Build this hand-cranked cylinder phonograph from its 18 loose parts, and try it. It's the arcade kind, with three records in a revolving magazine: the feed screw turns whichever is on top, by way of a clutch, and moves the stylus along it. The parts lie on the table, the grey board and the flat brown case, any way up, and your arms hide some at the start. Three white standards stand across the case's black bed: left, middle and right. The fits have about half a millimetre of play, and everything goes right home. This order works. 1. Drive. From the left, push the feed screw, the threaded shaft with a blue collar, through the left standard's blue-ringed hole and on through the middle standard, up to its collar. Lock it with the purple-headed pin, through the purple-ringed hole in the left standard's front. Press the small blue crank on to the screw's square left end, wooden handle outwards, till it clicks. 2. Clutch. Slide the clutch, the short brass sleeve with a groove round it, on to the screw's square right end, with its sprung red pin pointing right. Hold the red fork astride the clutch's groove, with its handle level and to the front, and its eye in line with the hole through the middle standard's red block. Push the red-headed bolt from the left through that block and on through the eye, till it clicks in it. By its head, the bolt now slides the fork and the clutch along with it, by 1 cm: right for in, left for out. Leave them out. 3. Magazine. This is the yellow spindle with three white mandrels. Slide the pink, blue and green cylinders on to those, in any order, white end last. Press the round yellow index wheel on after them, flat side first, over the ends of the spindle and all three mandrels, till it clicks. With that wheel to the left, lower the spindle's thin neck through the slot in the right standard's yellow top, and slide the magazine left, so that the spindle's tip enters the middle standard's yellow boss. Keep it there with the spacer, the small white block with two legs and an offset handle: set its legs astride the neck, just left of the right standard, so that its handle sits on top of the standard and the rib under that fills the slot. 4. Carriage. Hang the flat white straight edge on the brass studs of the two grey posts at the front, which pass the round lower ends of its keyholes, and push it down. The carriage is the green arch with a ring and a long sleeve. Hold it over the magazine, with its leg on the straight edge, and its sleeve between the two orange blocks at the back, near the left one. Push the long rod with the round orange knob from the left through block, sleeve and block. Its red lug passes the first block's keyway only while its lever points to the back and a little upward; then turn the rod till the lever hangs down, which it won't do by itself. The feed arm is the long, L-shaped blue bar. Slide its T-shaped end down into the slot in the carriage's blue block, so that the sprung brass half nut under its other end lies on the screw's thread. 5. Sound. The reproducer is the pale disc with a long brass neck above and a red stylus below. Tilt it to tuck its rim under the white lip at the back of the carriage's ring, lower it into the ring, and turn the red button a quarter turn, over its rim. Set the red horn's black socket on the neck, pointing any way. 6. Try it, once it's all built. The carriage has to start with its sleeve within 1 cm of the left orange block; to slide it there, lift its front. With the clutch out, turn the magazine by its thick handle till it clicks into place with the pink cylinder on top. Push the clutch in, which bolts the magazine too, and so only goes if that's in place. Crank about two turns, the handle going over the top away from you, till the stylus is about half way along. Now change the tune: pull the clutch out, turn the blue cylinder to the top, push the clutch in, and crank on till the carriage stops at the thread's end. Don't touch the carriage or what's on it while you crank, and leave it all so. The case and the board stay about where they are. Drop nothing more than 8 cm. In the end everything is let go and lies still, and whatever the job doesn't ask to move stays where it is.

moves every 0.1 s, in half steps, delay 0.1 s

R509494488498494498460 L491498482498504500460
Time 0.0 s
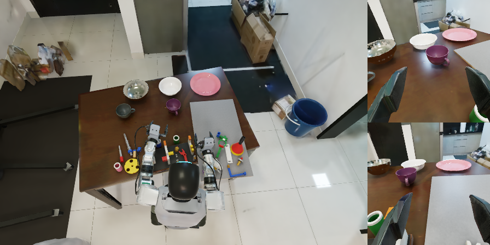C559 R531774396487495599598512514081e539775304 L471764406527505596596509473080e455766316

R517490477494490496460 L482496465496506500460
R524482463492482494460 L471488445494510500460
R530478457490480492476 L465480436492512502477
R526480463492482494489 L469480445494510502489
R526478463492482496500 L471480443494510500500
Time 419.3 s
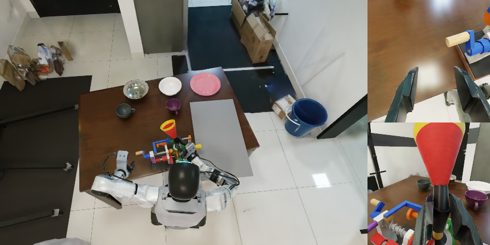C559 R493754376436479573574506567022e560762317 L431771352510561578599500488049e428702303

R500540498490500490490
R500544498489500488490
R500542500490500490490
R500540500490502490490
R500540500490502490490
R500540500489502488490
R500540500489502488490
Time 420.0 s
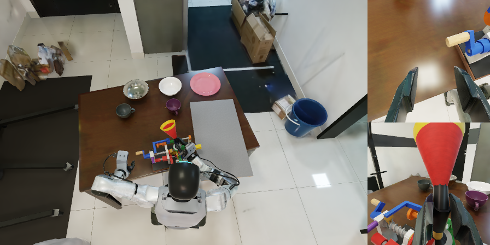C559 R493754376436478573574506567022e560762317 L431771352510561578599500488049e428702303

R500540500489502488490
R500540500489502488490
R500540500489502488490
R500540500489502488490
R500540500489502488490
R500536500490502490490
R500532500490502490490
R498536496489500488490
R494542494487498489490
R498546496487498487490
R502548500487500487490
R506550506487504487490
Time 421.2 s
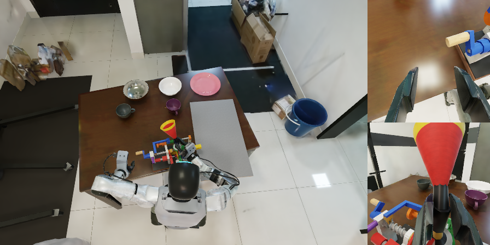C559 R493754376436479574574506567022e560762317 L431771352510561578599500488049e428702303

R510550510487506487490
R510548508487506487490
R508548504485504487490
R508550502485504487490
R502550498485502487490
R500550496485500489490
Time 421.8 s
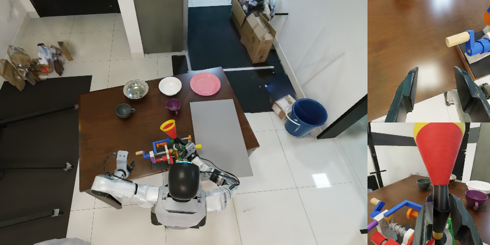C559 R493755376435479573574506567022e560762317 L431771352510561578599500488049e428702303

R500550496487500489490
R502550500487502489490
R504548502487502489490
R502548500487502487490
R502548500487502487490
R502548500487502487490
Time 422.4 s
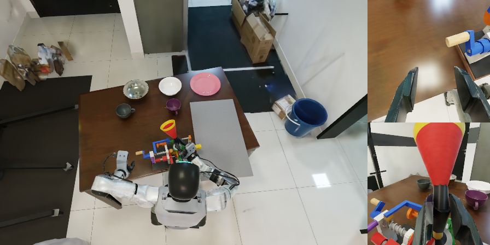C559 R493755376436479573574506567022e560762317 L431771352510561578599500488049e428702303

R502548500487502487490
R502548500487502487490
R502548500487502487490
R504548502487502487490
R504548502487502487490
R502542500487502489490
R500534500489502488490
R500528500489502488490
R500524500492502490490
R498518498492500492490
R498512498494500494490
R496506498494500494490
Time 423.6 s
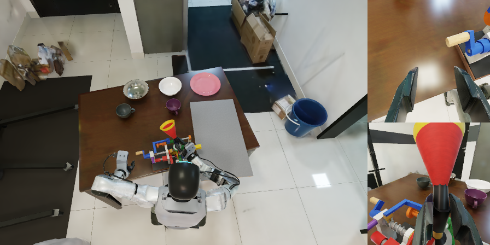C559 R492755376436482574575505566022e561762317 L431771352510561578599500488049e428702303

R496500498496498496490
R496494496498498498490
R496488496
R496488496
R496490496
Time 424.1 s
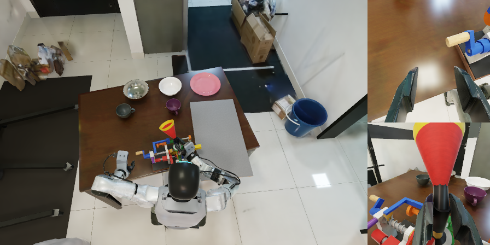C559 R492755376435485575575504566022e561761318 L431771352510561578599500488049e428702303

R496490496
R498490498
R498490498
R496490498
R498490498
R498490498
R498492498
R498492498
R500492498
R500494498
R500494498506500506490
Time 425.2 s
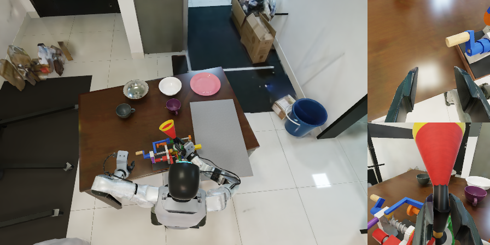C559 R492755376435486575575504566022e561761318 L431771352510561578599500488049e428702303

R500496498508500510490
R500504500510500510490
R504520502506504504490
R510530508502506500490
R508534506500506496490
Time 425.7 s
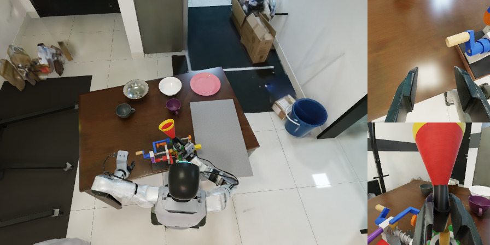C559 R491751375435474572573507568021e559763318 L431771352510561578599500488049e428702303

R506538506498504494490
R506542506496504492490
R506546506492504490490
R504550506489506486490
R504554506487506485490
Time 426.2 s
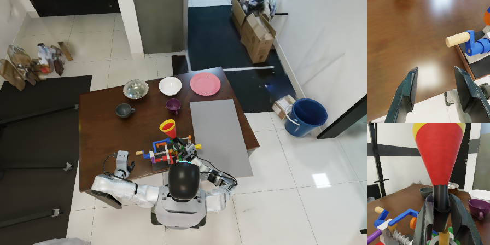C559 R491751375436469570572506569021e558764317 L431771352510561578599500488049e428702303

R504558506485506485490
R504562506483506485490
R506566506483506483490
R506564506483506483490
R504564506483506483490
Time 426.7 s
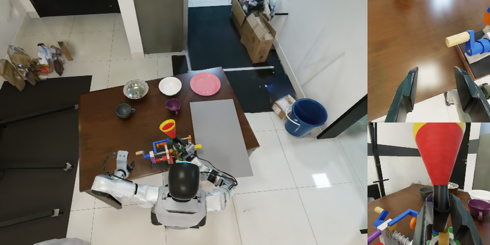C559 R491751375436469570573506568021e558764317 L431771352510561578599500488049e428702303

R506564506483506483490
R506564506483506483490
R506564506483506483490
R504564506483506483490
R504564506483504483490
R506564506485504483490
R506564506485506483490
R506564506483506483490
R504556506483506485490
R504548506485506485490
R504540504487504485490
R504534504487504487490
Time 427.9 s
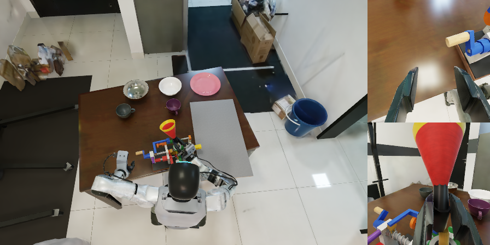C559 R491751375436470571573506568021e558764317 L431771352510561578599500488049e428702303

R504526504489504488490
R504520506490504490490
R504512506492504492490
R504506506494504494490
R506500506496504496490
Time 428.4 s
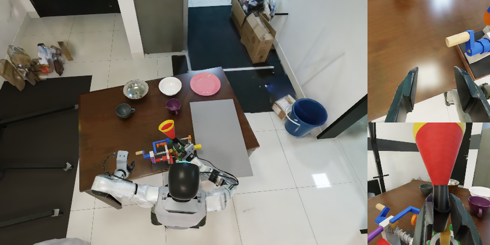C559 R490751374435474571573505569021e559763317 L431771352510561578599500488049e428702303

R506510508496506496490
R508522510496506496490
R506532510496506496490
R508536510496506494490
R506538506496504492490
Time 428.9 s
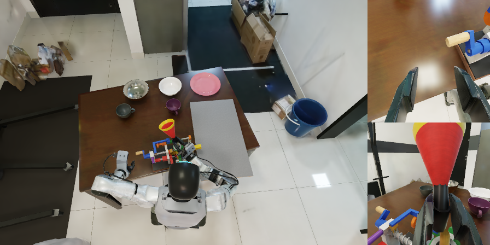C559 R491750375436473571573506568021e559763318 L431771352510561578599500488049e428702303

R504538504496504494490
R504540504496504494490
R506544506496504492490
R504546506493504488490
R504550506489506488490
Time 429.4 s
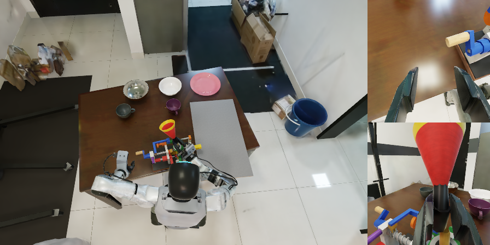C559 R491751375436470571573506568021e558764317 L431771352510561578599500488049e428702303

R504554506487506487490
R504558506485506485490
R504562506483504483490
R506566506483504483490
R506564506483504483490
R506564506483506483490
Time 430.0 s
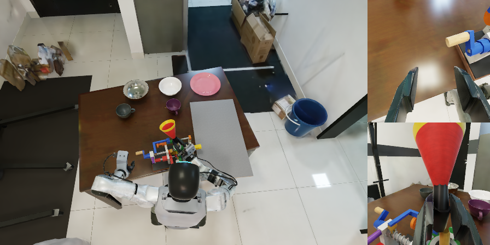C559 R491751375436469570573506568021e558764317 L431771352510561578599500488049e428702303

R506564506483506483490
R506564506483506483490
R504564506483506483490
R504564506483506483490
R504564506483506483490
R504562506483506483490
R504564506483506483490
R504564506483504483490
R504556506485504485490
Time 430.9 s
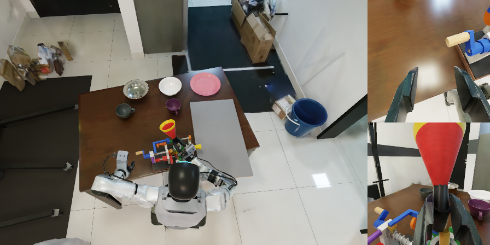C559 R491751375437469571573506568021e558764317 L431771352510561578599500488049e428702303

R504548506485504485490
R504542506485504485490
R504534504487504487490
R504526504489506488490
R504520506490506490490
R504512506492504492490
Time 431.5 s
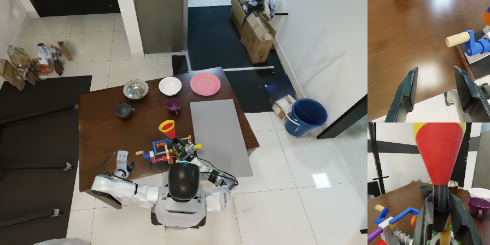C559 R491751374435472571573505568021e559763317 L431771352510561578599500488049e428702303

R504506506494504494490
R504500506496504496490
R506510508496504496490
R508522508496506496490
R508532510496506496490
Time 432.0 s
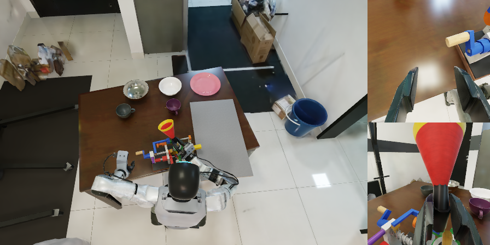C559 R490749374435473571572506569021e559763318 L431771352510561578599500488049e428702303

R508536510496506494490
R506538506496504492490
R504538504496504494490
R504540504496504494490
R504544506496504492490
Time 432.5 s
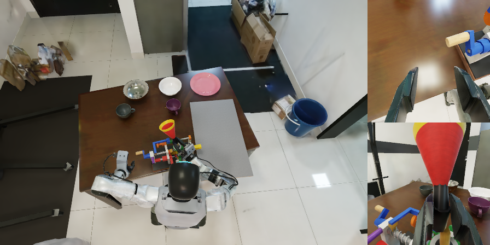C559 R491751375436472572573507568021e559763317 L431771352510561578599500488049e428702303

R504546504493504488490
R504550506489504486490
R506554506487504487490
R506558506485506485490
R506562506483506485490
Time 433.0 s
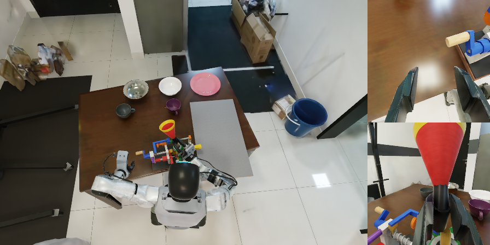C559 R491751375436469570573506569021e558764317 L431771352510561578599500488049e428702303

R506566506483506483490
R506564506483506483490
R506564506483506483490
R506564506483506483490
R506564506483506483490
R506564506483506483490
R504564506483504483490
R504564506483504483490
R506564506483506483490
R506564506483506483490
R506564506483506483490
R506552506485504485490
R506542506487504485490
R506534508487504487490
R506524508489506488490
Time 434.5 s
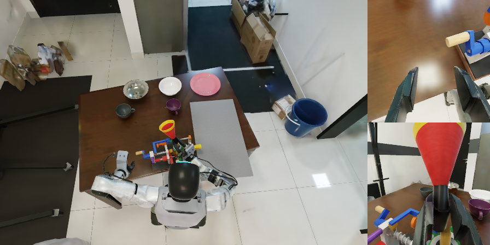C559 R491751374435470570572505569021e558764317 L431771352510561578599500488049e428702303

R506520508490506490490
R506516508490504490490
R502516506492502492490
R500516502494502494490
R502516504494502496490
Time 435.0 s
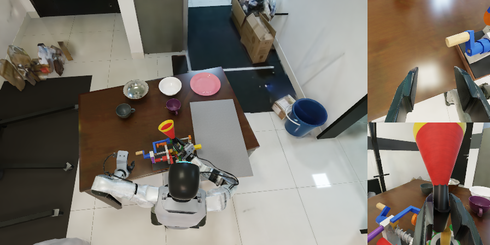C559 R490751374434475571572505569021e559763318 L431771352510561578599500488049e428702303

R502516506494504496490
R509520512494506494490
R515520517496510494490
R519520519496510494490
R521520521496512494490
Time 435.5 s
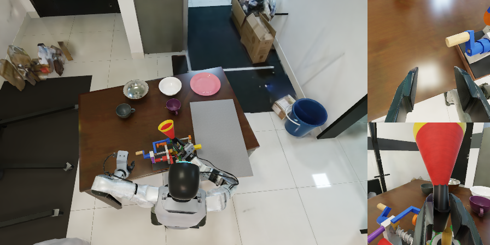C559 R490751375434475571572506569021e559763318 L431771352510561578599500488049e428702303

R519520515496510494490
R515520511494508494490
R508520506494506494490
R504520502494502496490
R498518498
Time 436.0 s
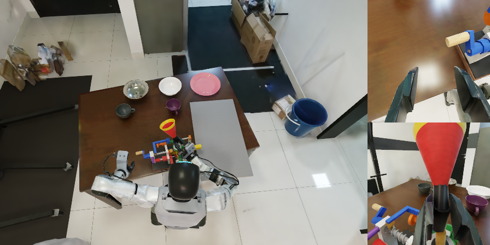C559 R492751376436475573574505567021e560762318 L431771352510561578599500488049e428702303

R496518496496500496490
R500520500496502496490
R506522506494504494490
R506522508494504494490
R506524508494504494490
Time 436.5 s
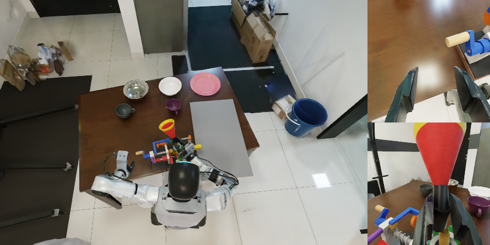C559 R491750375435474572573506568021e559763318 L431771352510561578599500488049e428702303

R506522508496504494490
R506522508496504494490
R506522508496506494490
R506520508494506494490
R506518506496504494490
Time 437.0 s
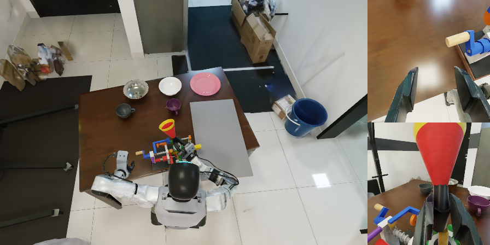C559 R491751375435475572573506568021e559763318 L431771352510561578599500488049e428702303

R504516504496502496490
R502514502
R502514502
R502514502
R502508502
R502502502
R502496502498502498490
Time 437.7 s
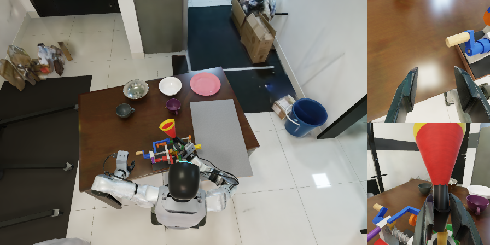C559 R491751375436475573574506567021e559762318 L431771352510561578599500488049e428702303

R500490500
R500486500500500502490
R500480500
R500482500
R500482500
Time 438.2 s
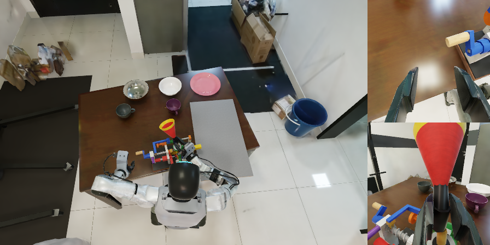C559 R491751376436478574575505566021e560762318 L431771352510561578599500488049e428702303

R500482500504498504490
R500482500504498504490
R500482498504498504490
R500482500504498504490
R498482498504498504490
R498484498504498504490
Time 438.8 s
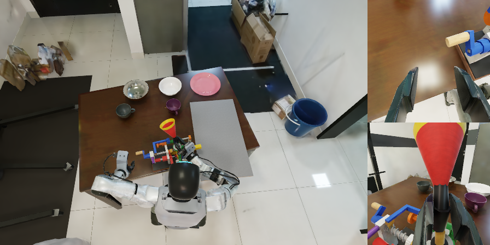C559 R492751376436478574575505566021e560762318 L431771352510561578599500488049e428702303

R498490498
R498492498
R498496500
R500498500
hold
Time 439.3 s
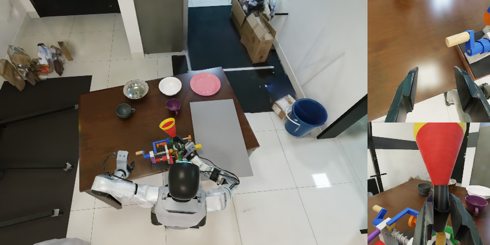C559 R491749376436476573574506567021e560761318 L431771352510561578599500488049e428702303

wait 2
R502504500
R502508500
R502512502500500498490
R504516502
R502518500
R502520498
R500522500
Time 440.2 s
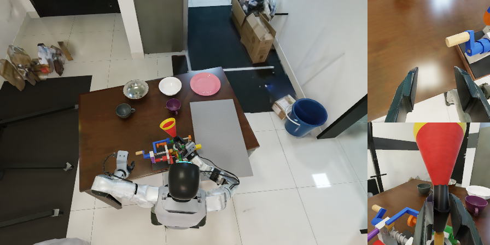C559 R492750376436476573574505567021e560762318 L431771352510561578599500488049e428702303

R498522498
R498524498
R498524496
R498530498496500494490
R498534498496500494490
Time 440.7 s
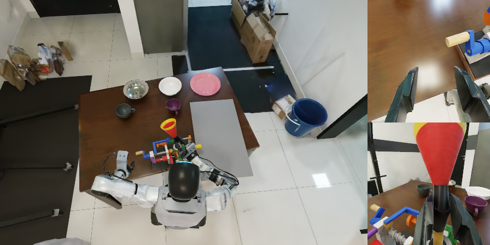C559 R492751376437473572574505567021e559763317 L431771352510561578599500488049e428702303

R498538498494500492490
R498542498494500492490
R496546498490500490490
R498550498487500489490
R498554498485500487490
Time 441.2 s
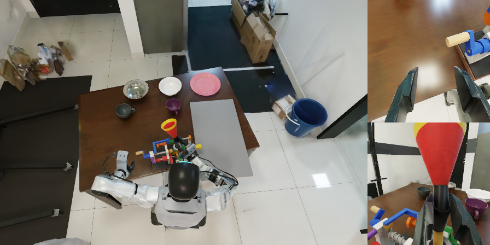C559 R493751376437470572574505567021e559763317 L431771352510561578599500488049e428702303

R498558498485500487490
R498560498485500485490
R498564500483502485490
R498562500483502485490
R498560500483502485490
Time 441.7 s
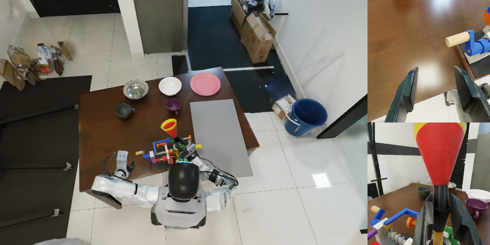C559 R493751376437470571574505568021e559763317 L431771352510561578599500488049e428702303

R498560498483502485490
R498560498483502485490
R498560498483502485490
R498562500483502485490
R498562500483502485490
R498562500483502485490
R498560498485500485490
R498560498485500485490
R498550498485500487490
R498540498485502487490
R498532500487502487490
R496526498487500489490
R496524498488500491490
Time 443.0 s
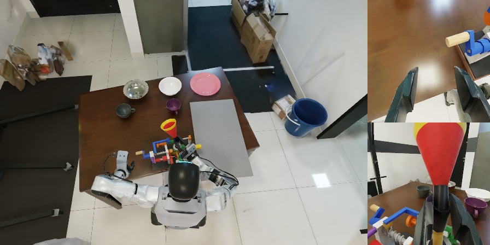C559 R492751376436472572574504567021e559763317 L431771352510561578599500488049e428702303

R496520496490498492490
R492520494492498494490
R490520492492496494490
R490518494494496496490
R490518496494498496490
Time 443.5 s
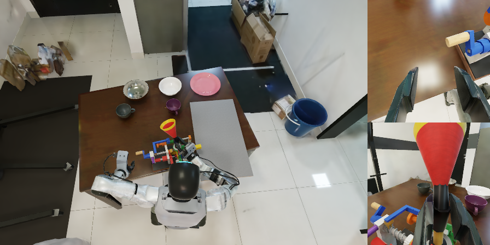C559 R492752376436475572574504567021e560762317 L431771352510561578599500488049e428702303

R498520502494500496490
R504520506494502494490
R506520508494504494490
R508522510494506494490
R508522508494506494490
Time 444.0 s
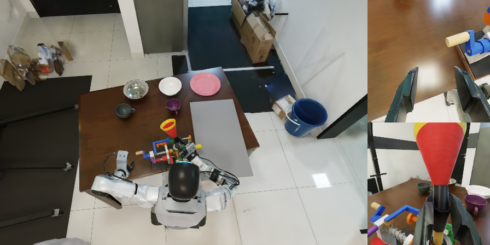C559 R492752376436475573574505567021e560762317 L431771352510561578599500488049e428702303

R508522508494504494490
R502520502494502494490
R498520498494500496490
R494520494494498496490
R490518490494496496490
R492518494494498496490
R498518500494500496490
R498518500494500496490
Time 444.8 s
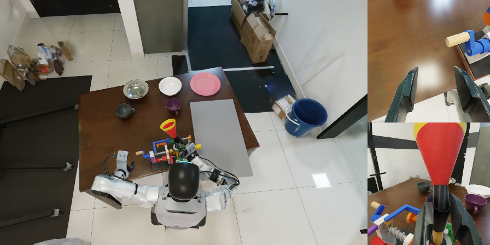C559 R492752376436476573574504567021e560762317 L431771352510561578599500488049e428702303

R498518500494500496490
R498518500496500496490
R498518500496500496490
R498518500496500496490
R498516500496500496490
R498516500
R498516498
R498508498
R496502498
R496498498
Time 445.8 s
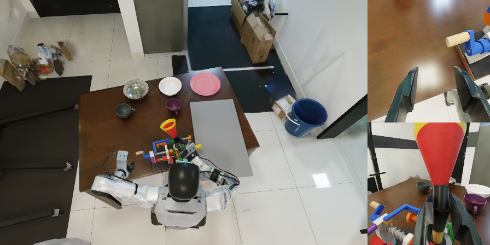C559 R492752376436477573574504567021e560762317 L431771352510561578599500488049e428702303

R498492498498498500490
R498486498
R498480498502498504490
R498480498
R500484500
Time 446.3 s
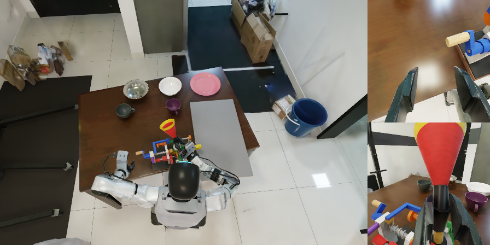C559 R492752376435479573574505567021e561761318 L431771352510561578599500488049e428702303

R500486500
R502488500
R502488500
R502488500
R500488500
R500492500
hold
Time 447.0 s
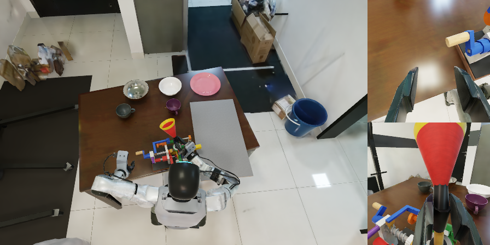C559 R492750376435478573574505567021e561761318 L431771352510561578599500488049e428702303

hold
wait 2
R500500500502496498490
R500500500502492498490
R498502500504484498490
R500504500504482496490
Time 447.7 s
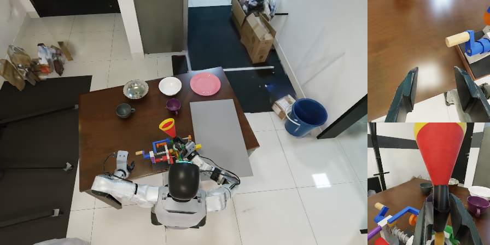C559 R492750376433477571572504569021e561761318 L431771352510561578599500488049e428702303

R500504500506478496490
R500504500506476496490
R500504500506474496490
R502504500506474496490
R504504500506476496490
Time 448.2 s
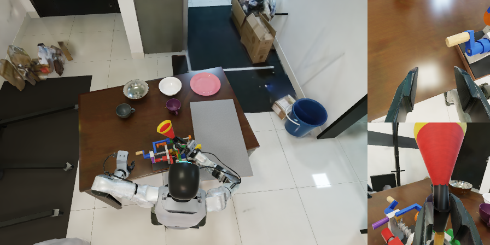C559 R490750374420476554556499583021e562759320 L431771352510561578599500488049e428702303

R504504502506480496490
R504502502504484498490
R502502504502488498490
R502502504
R504502504
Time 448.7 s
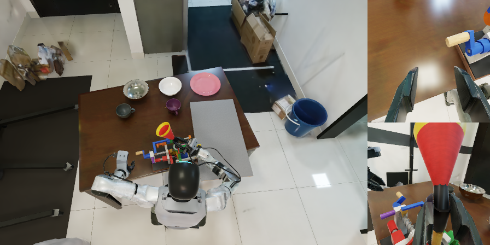C559 R490750374412476542544495590021e561757322 L431771352510561578599500488049e428702303

R504500504
R504500504
R504500504
R504500504
hold
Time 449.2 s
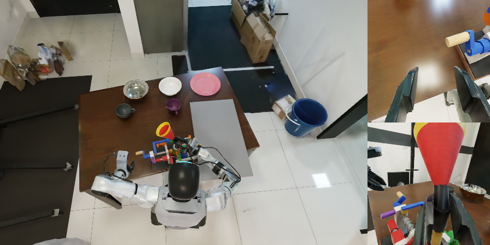C559 R490750374412476541543495590021e561757322 L431771352510561578599500488049e428702303

hold
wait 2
R500506500
R500510498
R500514498
R498518496
